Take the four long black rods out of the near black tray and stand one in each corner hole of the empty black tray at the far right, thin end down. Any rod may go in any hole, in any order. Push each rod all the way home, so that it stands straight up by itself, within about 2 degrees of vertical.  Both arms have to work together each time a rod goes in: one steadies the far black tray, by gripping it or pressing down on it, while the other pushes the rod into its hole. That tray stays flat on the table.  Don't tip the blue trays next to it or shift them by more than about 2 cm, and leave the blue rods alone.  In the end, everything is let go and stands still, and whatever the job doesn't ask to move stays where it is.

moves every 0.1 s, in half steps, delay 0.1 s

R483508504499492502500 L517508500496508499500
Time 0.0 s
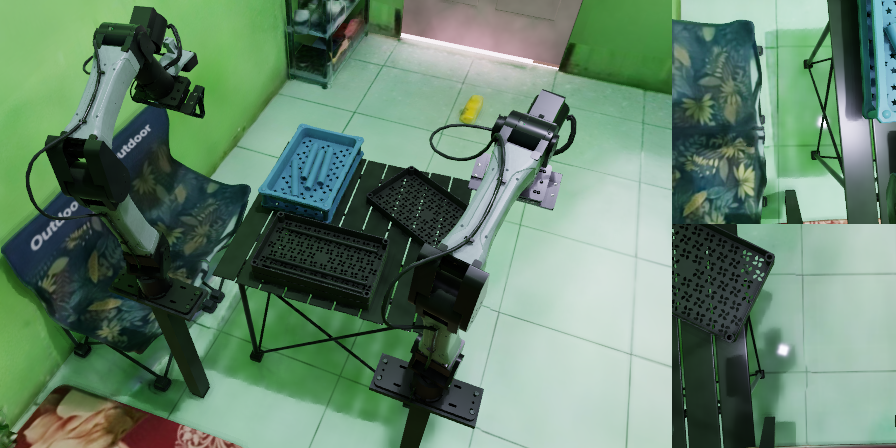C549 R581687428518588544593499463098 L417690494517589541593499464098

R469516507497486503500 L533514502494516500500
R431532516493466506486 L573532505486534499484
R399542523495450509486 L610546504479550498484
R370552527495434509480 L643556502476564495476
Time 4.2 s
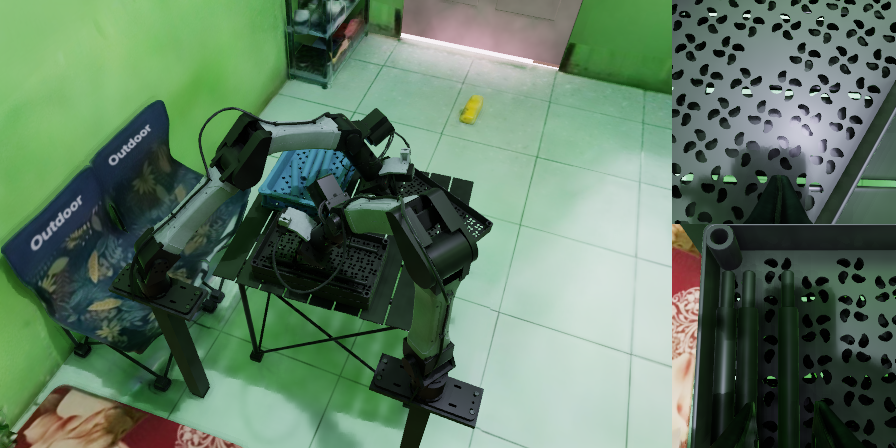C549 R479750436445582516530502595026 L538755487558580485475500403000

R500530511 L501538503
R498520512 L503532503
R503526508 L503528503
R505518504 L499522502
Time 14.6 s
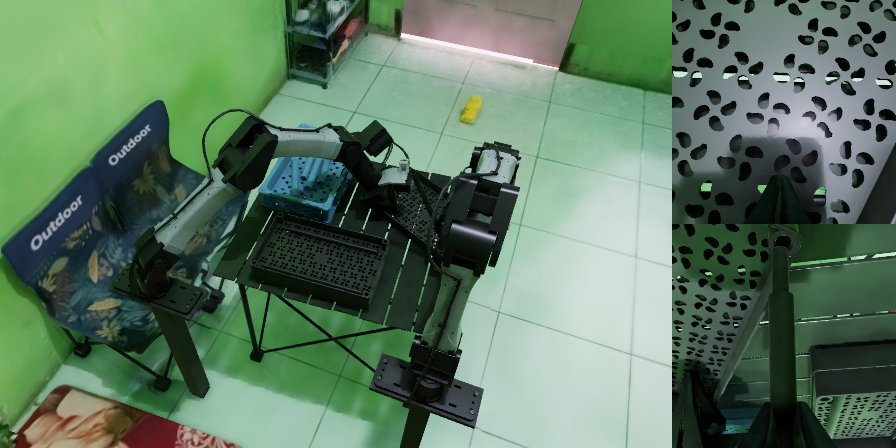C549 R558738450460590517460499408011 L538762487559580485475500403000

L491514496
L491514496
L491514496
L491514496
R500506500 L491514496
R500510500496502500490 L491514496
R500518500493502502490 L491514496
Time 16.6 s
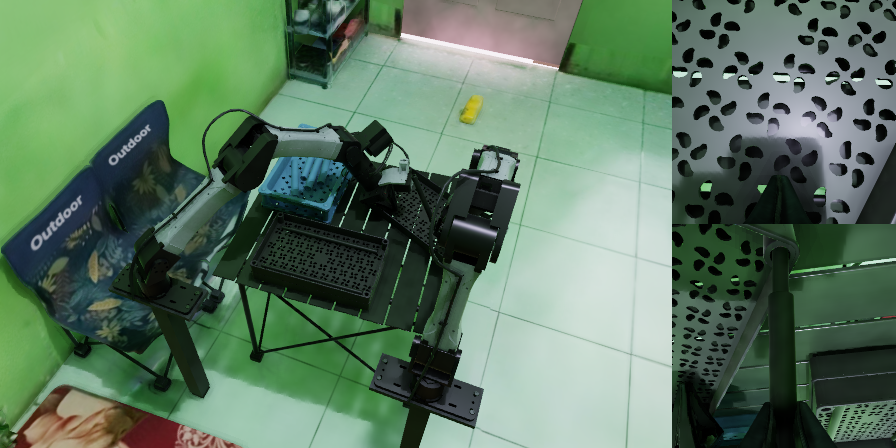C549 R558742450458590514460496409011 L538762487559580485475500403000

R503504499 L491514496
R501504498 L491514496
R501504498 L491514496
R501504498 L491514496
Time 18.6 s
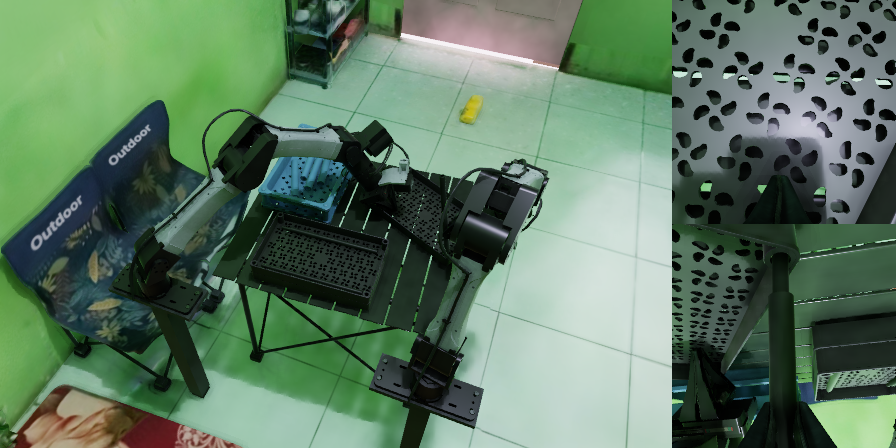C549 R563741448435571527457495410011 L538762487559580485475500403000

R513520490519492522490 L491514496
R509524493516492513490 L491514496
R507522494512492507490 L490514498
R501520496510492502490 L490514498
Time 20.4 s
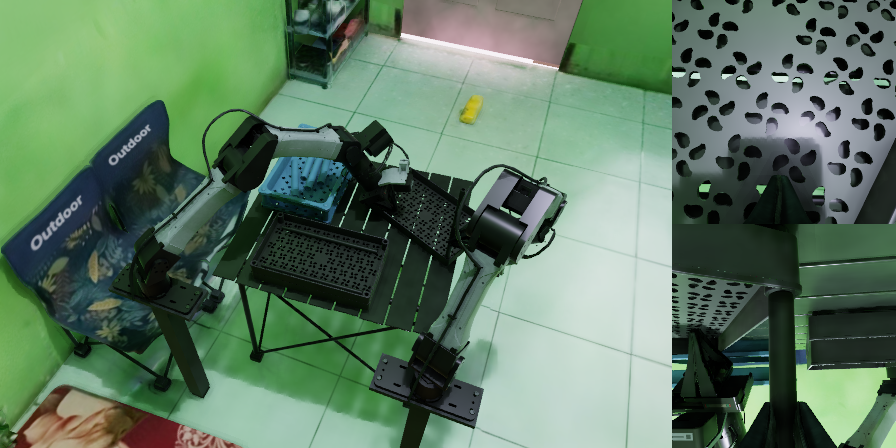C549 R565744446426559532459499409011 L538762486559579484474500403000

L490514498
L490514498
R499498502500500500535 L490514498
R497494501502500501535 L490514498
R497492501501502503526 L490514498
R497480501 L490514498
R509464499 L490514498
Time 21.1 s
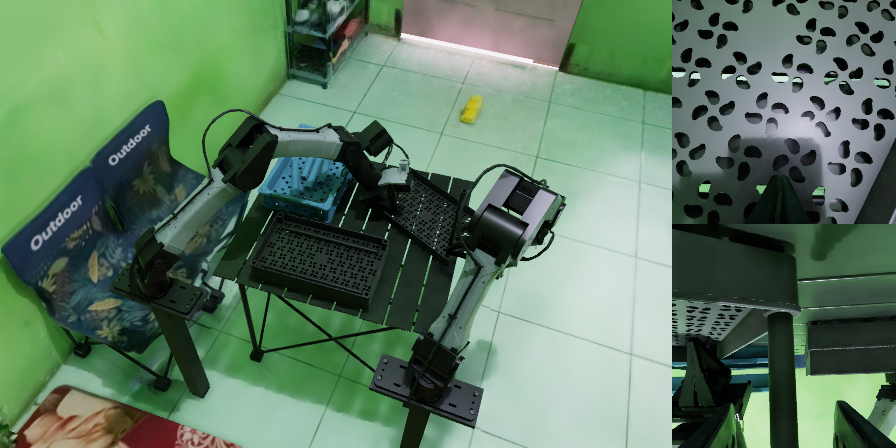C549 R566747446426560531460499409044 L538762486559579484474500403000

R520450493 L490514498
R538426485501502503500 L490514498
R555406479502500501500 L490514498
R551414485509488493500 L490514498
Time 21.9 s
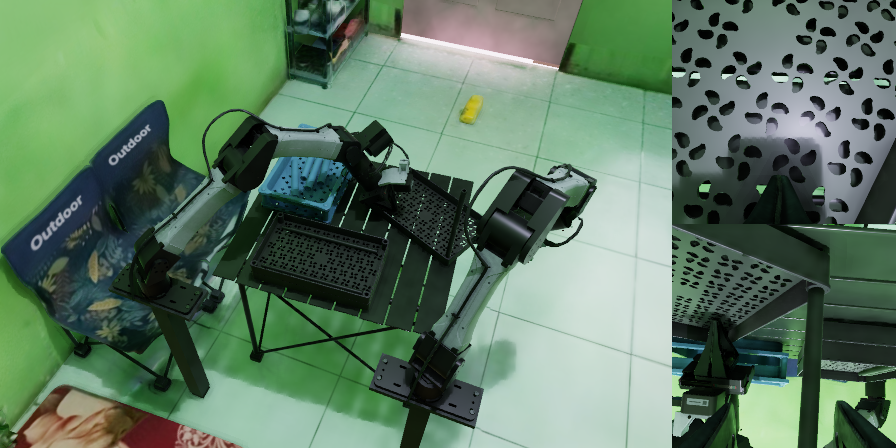C549 R578737448431567527477515404044 L538762486559579484474500403000

R489484539533436459500 L490514498
R490482541536434458496 L490514498
R492480544536434458500 L490514498
R488480547537432459495 L490514498
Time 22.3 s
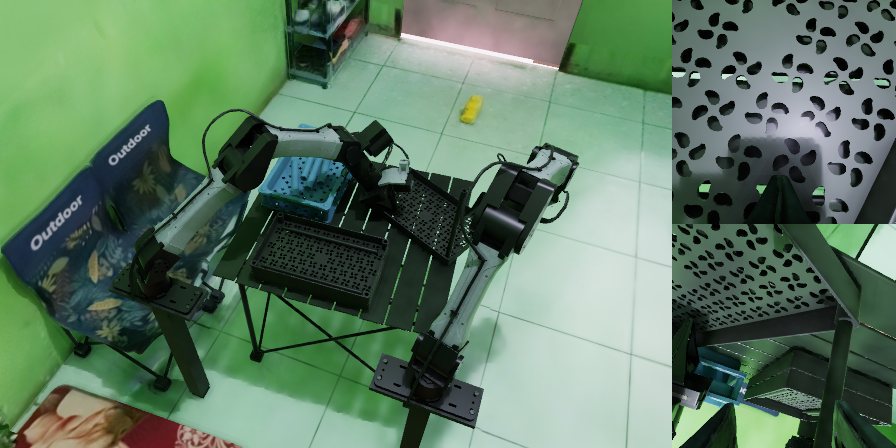C549 R575739455439578516515531406041 L538762486559579484474500403000

R484478547537430459500 L490514498
R476476544537428461500 L490514498
R470472544537428461500 L490514498
R463468541536426462500 L490514498
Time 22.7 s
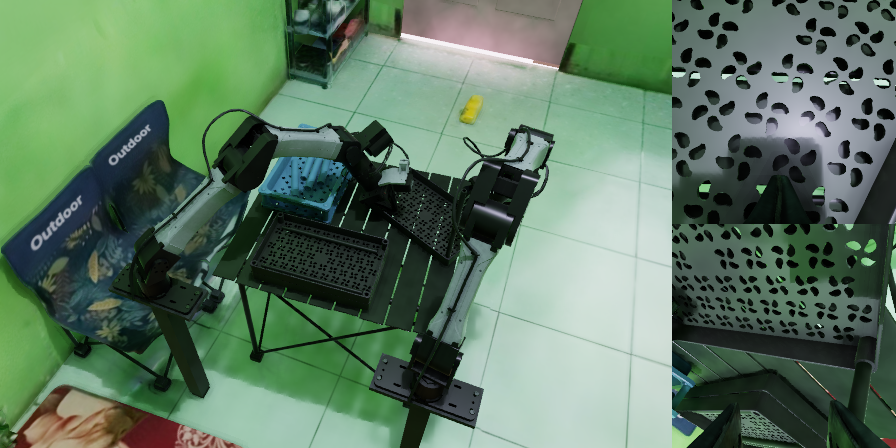C549 R570739462451587509554538425039 L538762486559579484474500403000

R457464539535426464500 L490514498
R447456533535424464493 L490514498
R438450527536424467493 L490514498
R425442516536422469494 L490514498
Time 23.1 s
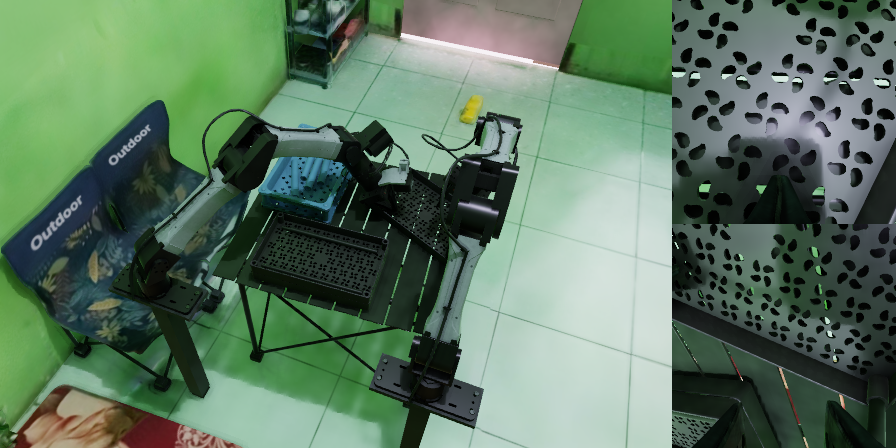C549 R560740466463593502584534458033 L538762486559579484474500403000

R414432507537420471500 L490514498
R401426485535420475494 L490514498
R391428471534418479495 L490514498
R383436448531418482494 L490514498
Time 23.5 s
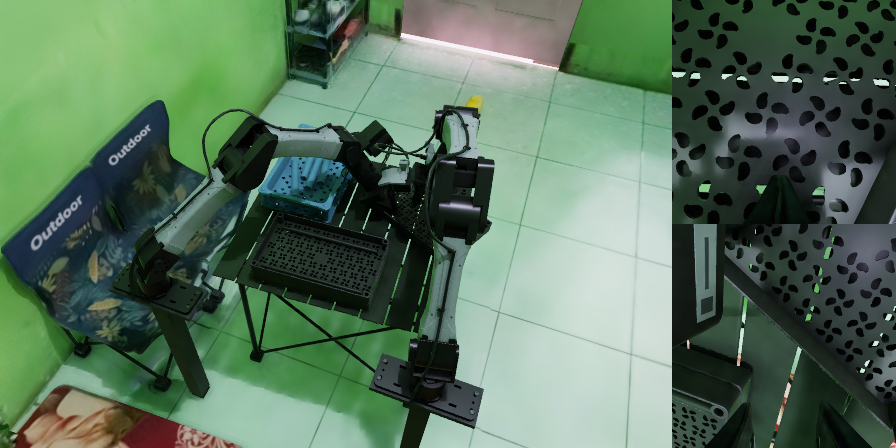C549 R544737465475597499597525502027 L538762486559579484474500403000

R378444438529418486500 L490514498
R376454422528420489494 L490514498
R377460414528422494495 L490514498
R380470406527426497500 L490514498
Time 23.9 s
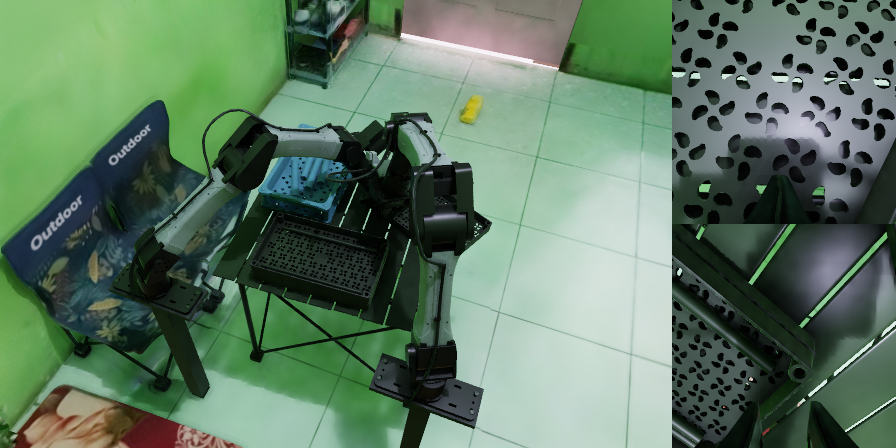C549 R522736451483598496587517546020 L538762486559579484474500403000

R380474406528428500500 L490514498
R377480414530428505500 L490514498
R373484419531428510500 L490514498
R375484436532436512500 L490514498
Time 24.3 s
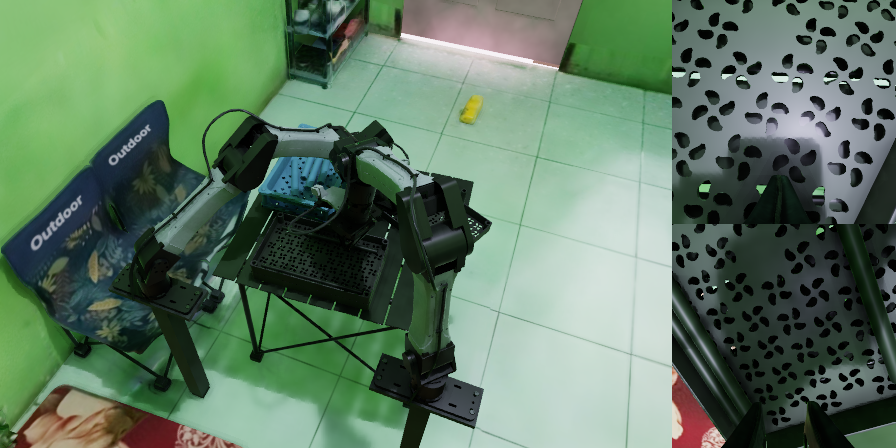C549 R502738433487599497560511580020 L538762486559579484474500403000

R377482452532442517500 L490514498
R399494474530458518500 L490514498
R421508487525470518500 L490514498
R452512501519484516500 L490514498
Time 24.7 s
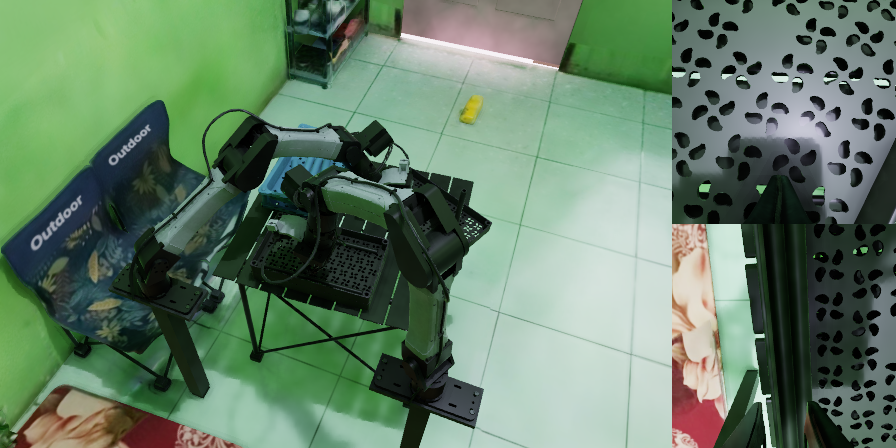C549 R486743424484599501534504594020 L538762486559579484474500403000

R470510510515494517500 L490514498
R479494515511498515500 L490514498
R482482514509500514500 L490514498
R482474512508500512500 L490514498
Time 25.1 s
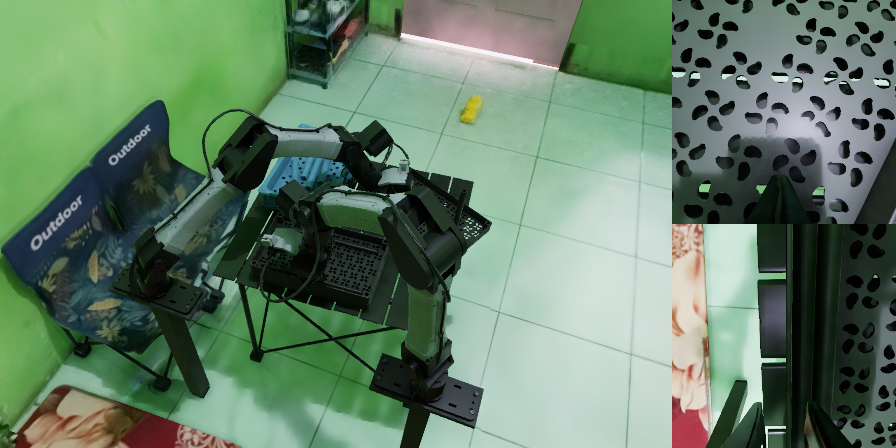C549 R484748424482598505530501595020 L538762486559579484474500403000

R486474508505502510500 L490514498
R490474505503502508500 L490514498
R490476503503502508500 L490514498
R492476503503502508500 L490514498
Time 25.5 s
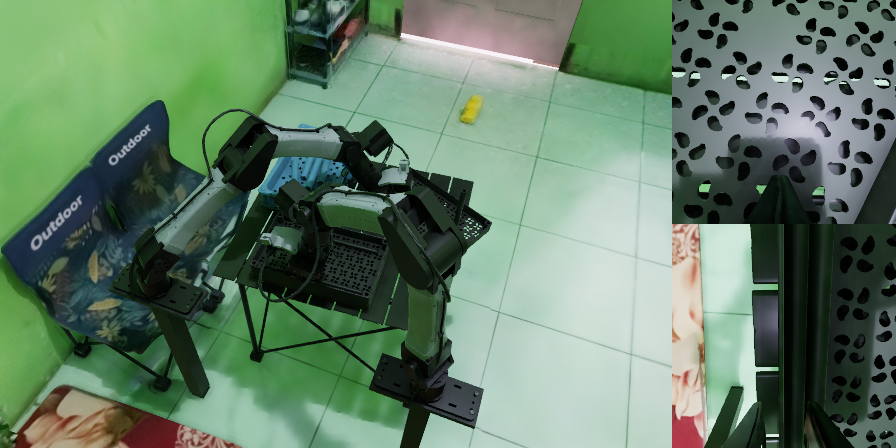C549 R484748424481598506530500595020 L538762486559579484474500403000

R492476503503502508500 L490514498
R492478503502502507500 L490514498
R492482503502500507500 L490514498
R493488502 L490514498
R497492501 L490514498
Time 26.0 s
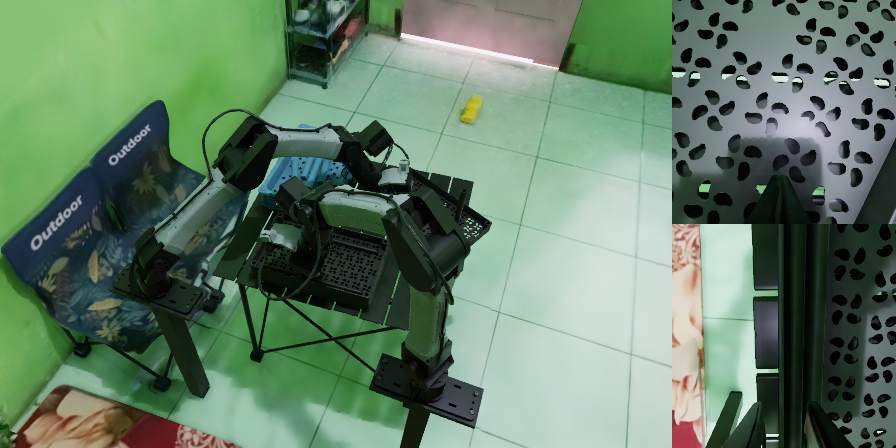C549 R483746424479597507530500595020 L538762486559579484474500403000

R497496501 L490514498
L490514498
L490514498
L490514498
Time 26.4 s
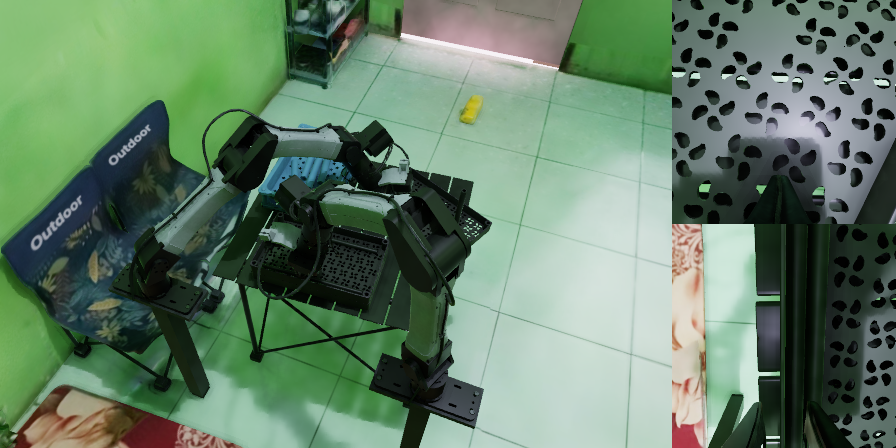C549 R482745424478597507530500595020 L538762486559579484474500403000

L490514498
R500516500 L490514498
R500530500498502499500 L490514498
R498540499 L490514498
R501554496 L490514498
R505552493494502498500 L490514498
R504546495495502496500 L490514498
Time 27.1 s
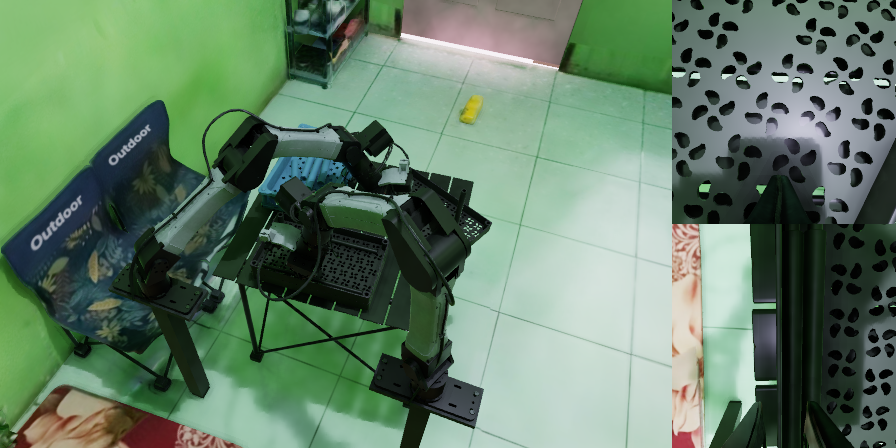C549 R482747425476597508530500595020 L538762486559579484474500403000

R504536495495502496489 L490514498
R504532495495502496489 L490514498
R507534494493502495492 L490514498
R507536492493500495500 L490514498
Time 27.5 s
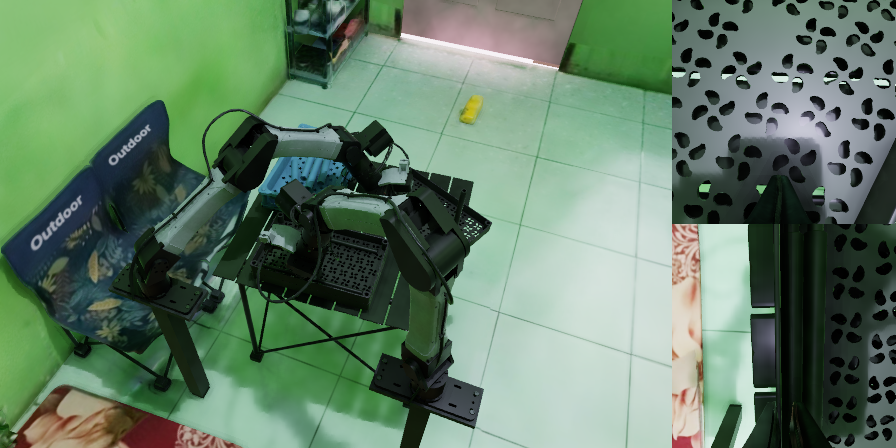C549 R481748425475596509531500595006 L538762486559579484474500403000

R507536492494500493500 L490514498
R505528493 L490514498
R507534494 L490514498
R508540495 L490514498
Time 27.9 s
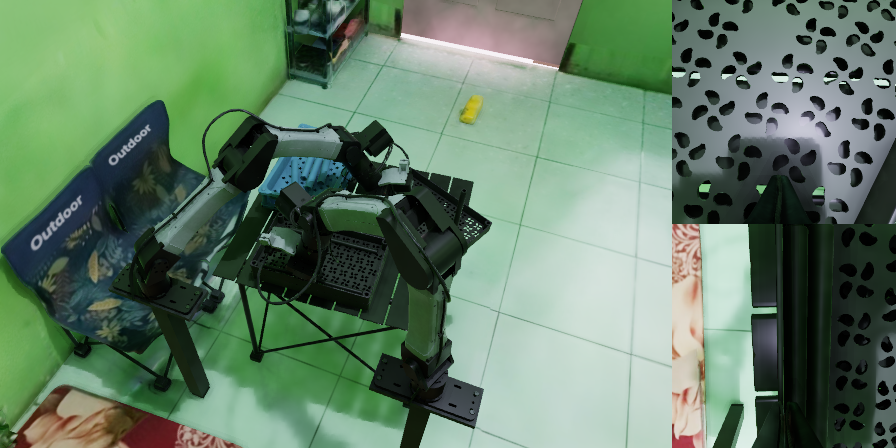C549 R481750425475597508531500595003 L538762486559579484474500403000

R509544493496500494500 L490514498
R512548492496500494500 L490514498
R514546491495502492500 L490514498
R517546489493502491500 L490514498
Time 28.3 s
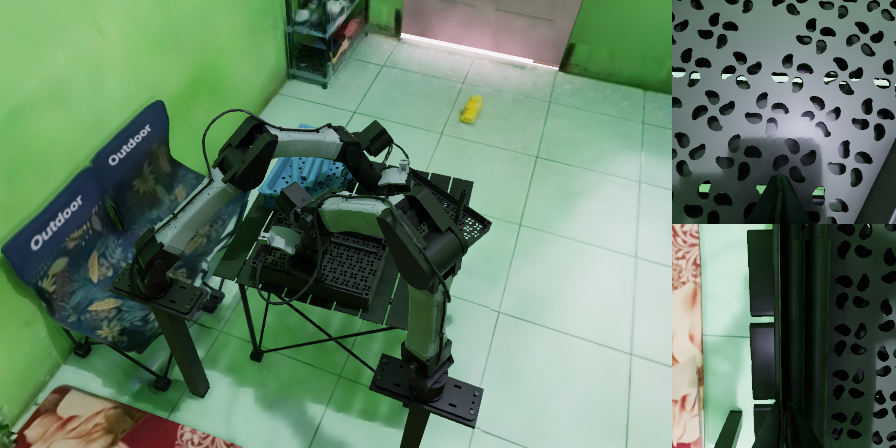C549 R480750426473596509531500595003 L538762486559579484474500403000

R517544489494502489507 L490514498
R520542488494500489507 L490514498
R520542486492500488515 L490514498
R522540483490500487511 L490514498
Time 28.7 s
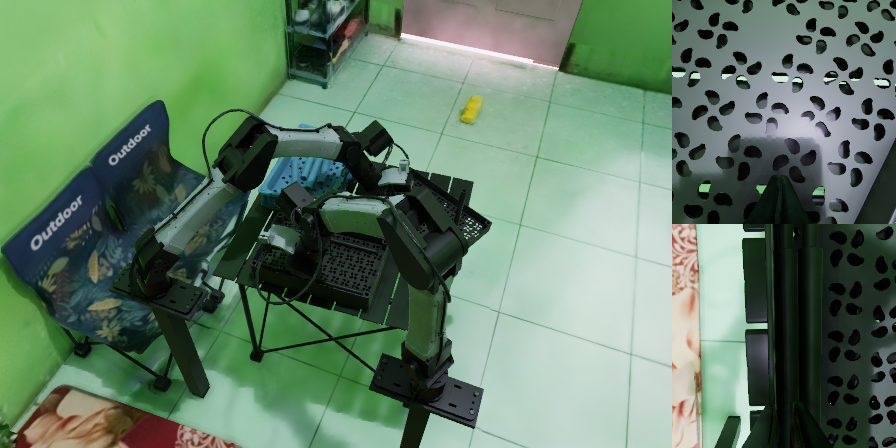C549 R480750427472595511532499595013 L538762486559579484474500403000

R521540480490500487518 L490514498
R517526483494500489512 L490514498
R512510492498500493515 L490514498
R511508494498500493509 L490514498
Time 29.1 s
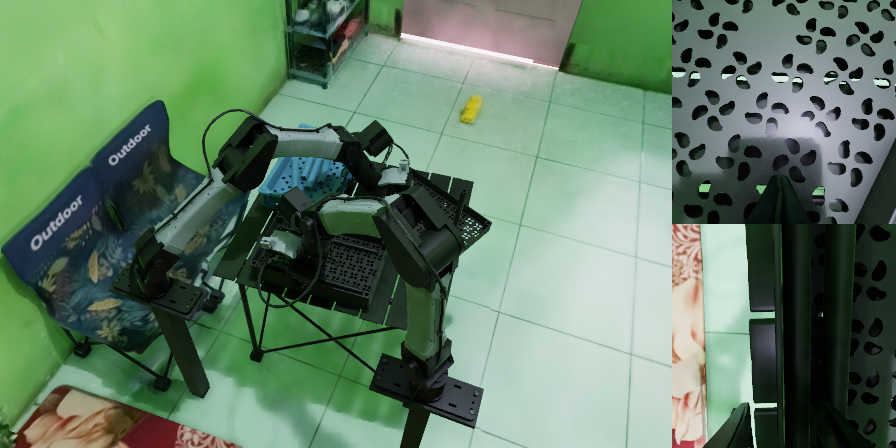C549 R481753425475596507532502595034 L538762486559579484474500403000

R511488494498500493505 L490514498
R510470495498500493500 L490514498
R505442498501500498500 L490514498
R498414506505500504500 L490514498
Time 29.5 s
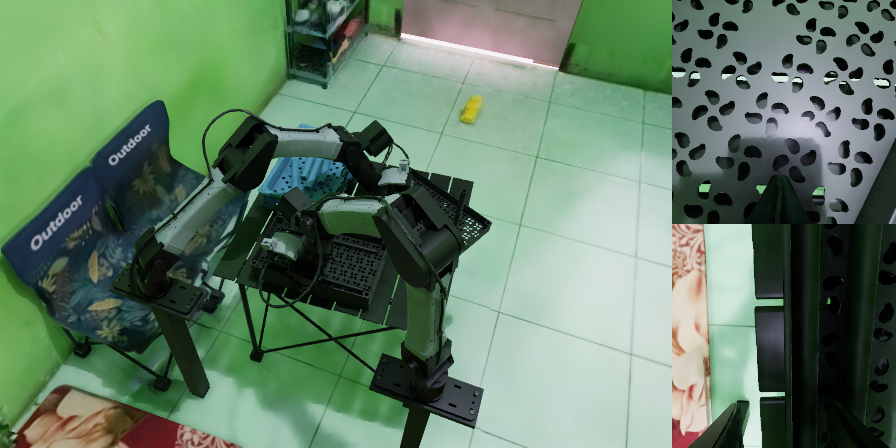C549 R482752424477597504532503595038 L538762486559579484474500403000

R488416515512500524490 L490514498
R482426523515500538490 L490514498
R481470533518500548485 L490514498
R478508545517498550490 L490514498
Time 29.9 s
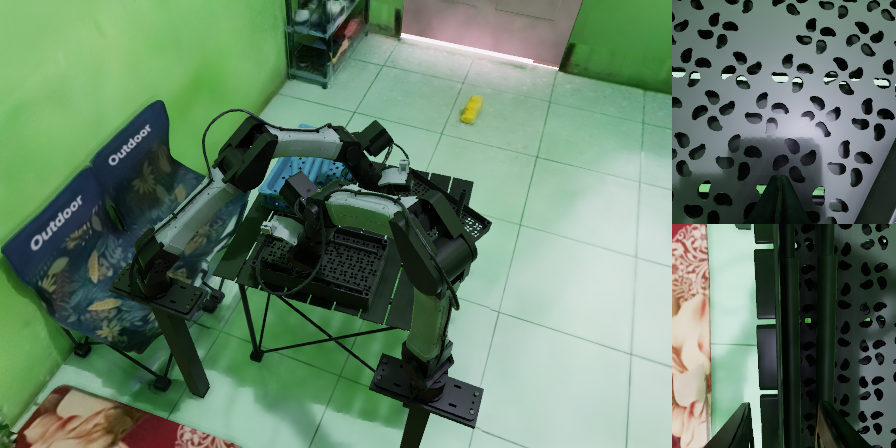C549 R480742427463592511534502594025 L538762486559579484474500403000

R476520540518494541494 L490514498
R469508542520492536500 L490514498
R465490534520492527500 L490514498
R474486524516492519500 L490514498
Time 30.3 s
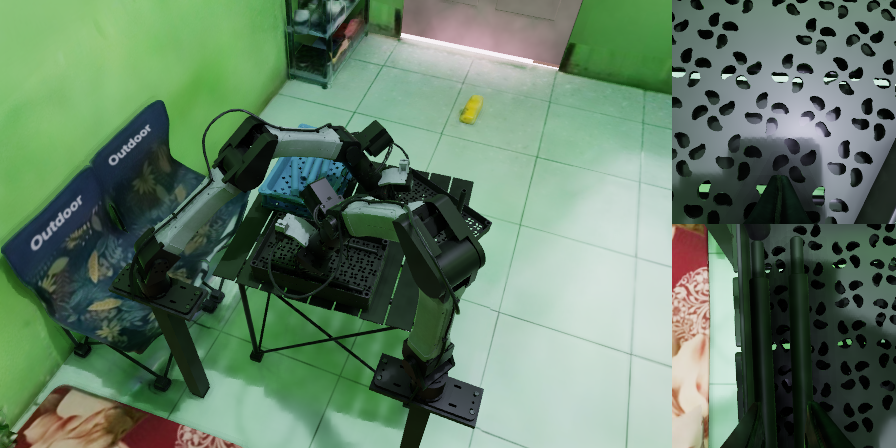C549 R479746431449585515534503594020 L538762486559579484474500403000

R483490515511494511500 L490514498
R493496508507494505500 L490514498
R496500505505496504500 L490514498
R499500504504496501500 L490514498
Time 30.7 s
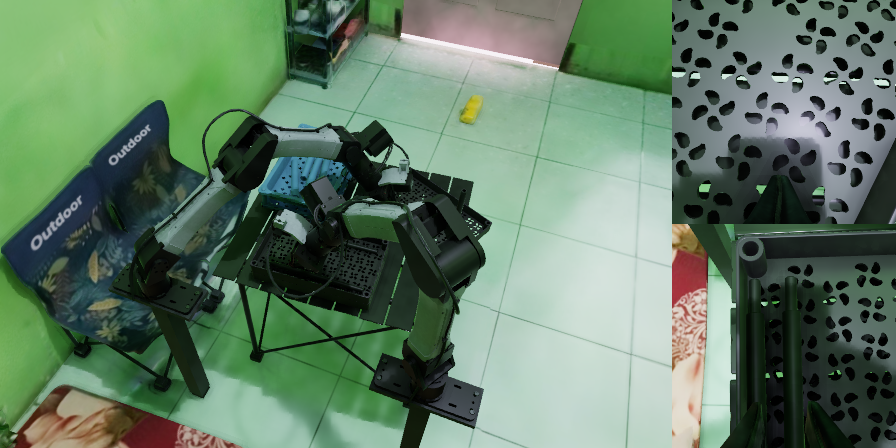C549 R477745433446582517533502595020 L538762486559579484474500403000

L490514498
L490514498
L490514498
L490514498
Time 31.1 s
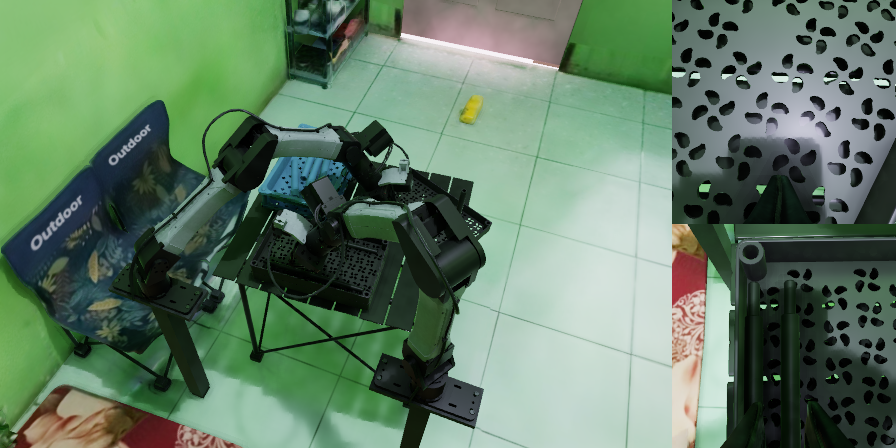C549 R477745433445582518531501595020 L538762486559579484474500403000

L490514498
L490514498
L490514498
R491506507500500500504 L490514498
R482512514 L490514498
R475512520 L490514498
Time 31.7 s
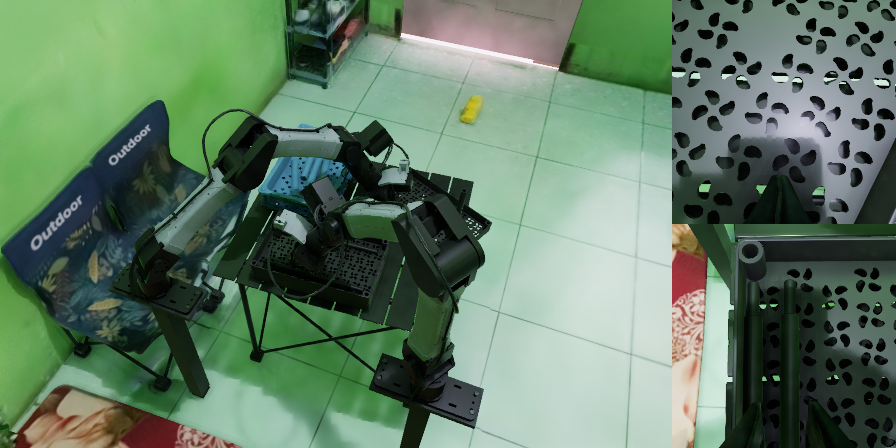C549 R477747433446582517531501595023 L538762486559579484474500403000

R471504525 L490514498
R474486524504500506500 L490514498
R478480519506500507500 L490514498
R483480511505500504500 L490514498
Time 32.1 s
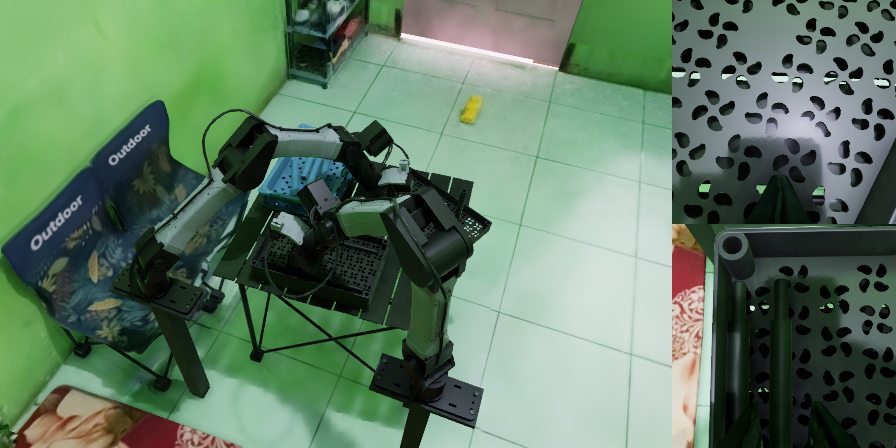C549 R475749435446583516531502595023 L538762486559579484474500403000

R486484508 L490514498
R486484508 L490514498
R486484508 L490514498
R489486506 L490514498
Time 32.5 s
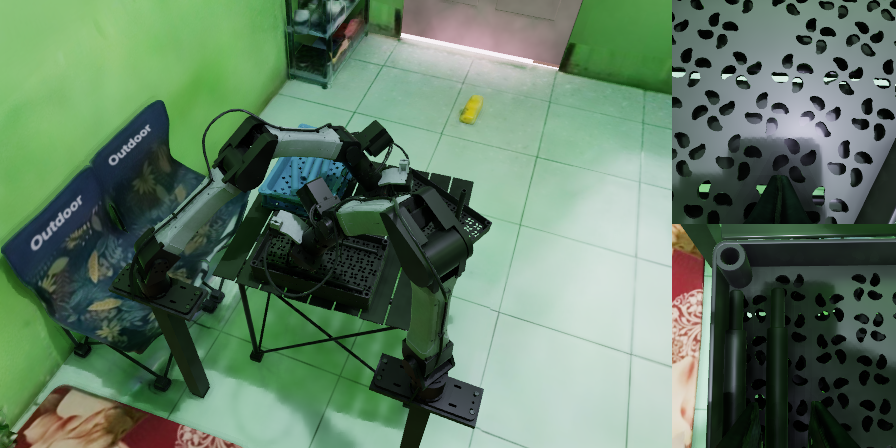C549 R474748436445582517531501595023 L538762486559579484474500403000

R493494502 L490514498
L490514498
L490514498
L490514498
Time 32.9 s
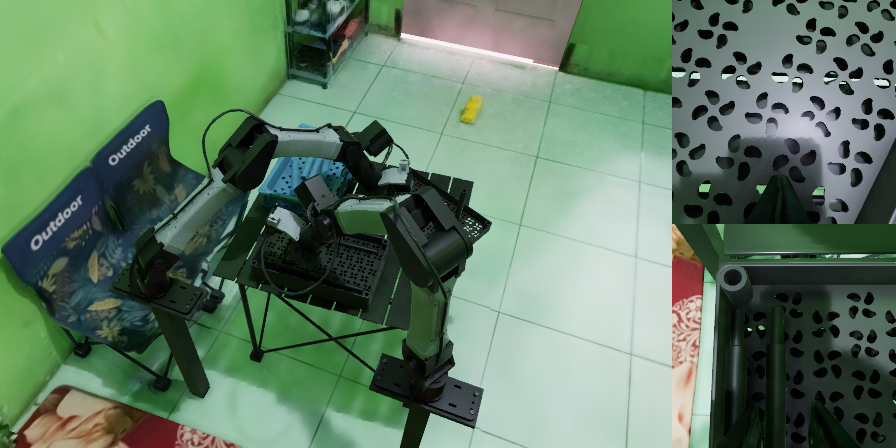C549 R473747436444581517530501595023 L538762486559579484474500403000

L490514498
L490514498
L490514498
L490514498
R517514496 L490514498
R530526490 L490514498
R533538487 L490514498
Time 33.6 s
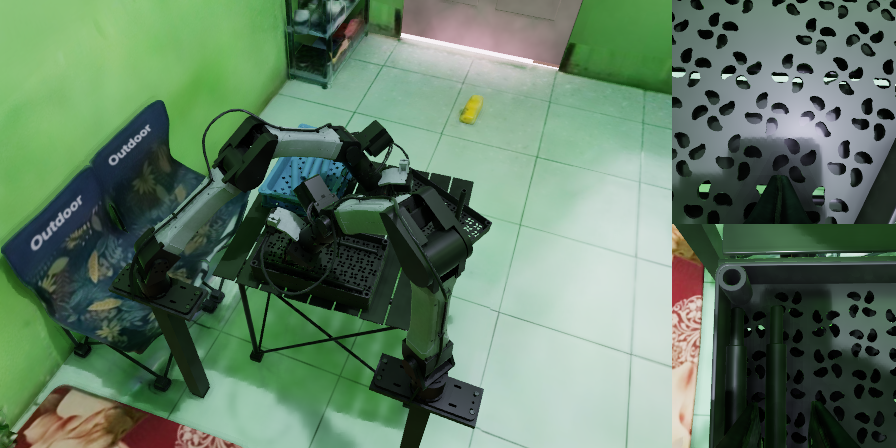C549 R473748436445582517531501595023 L538762486559579484474500403000

R532544484 L490514498
R519532495 L490514498
R508528501507498505500 L490514498
R504516501505498504500 L490514498
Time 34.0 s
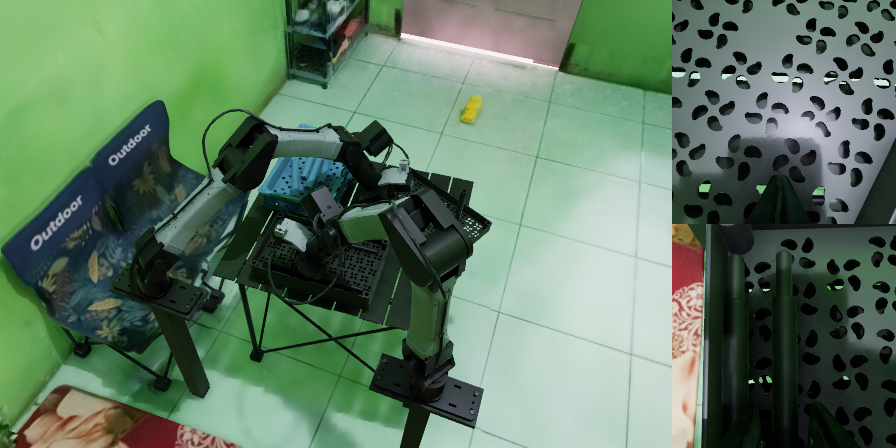C549 R477754434446582517532502595023 L538762486559579484474500403000

R506510500 L490514498
R506504500 L490514498
R507504498 L490514498
R507504498 L490514498
